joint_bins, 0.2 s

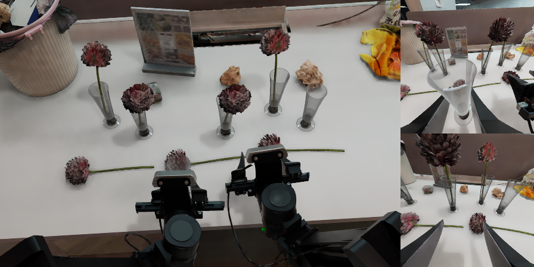R joints 35 104 35 58 28 4, 411 -113 97, 97 12 -21, 12 -99 2, 71. L joints -55 102 39 50 -55 -10, 351 55 123, 98 1 -18, 1 -100 -1, 36. Camera -7 -16 849, 53 4 -84, 1 -100 -4

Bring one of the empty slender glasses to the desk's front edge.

129 144 144 128 129 128 203 128 140 123 149 129 130 73
